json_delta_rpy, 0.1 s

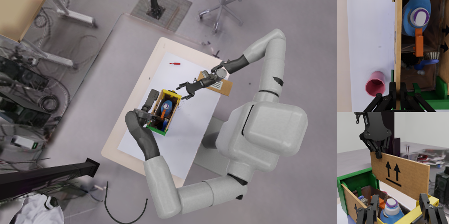R 369 -106 269, 63 77 9, 77 -63 0, 56. L 467 80 278, 0 -26 -97, -100 -3 0, 5. Camera 313 192 1240, 8 -17 -98, -91 -42 0

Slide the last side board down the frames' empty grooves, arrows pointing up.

{"left": {"position": {"x": 0.3, "y": -0.6, "z": -2.0}, "rotation": {"roll": 0.2, "pitch": 0.1, "yaw": -0.4}, "grip": 0.00}}
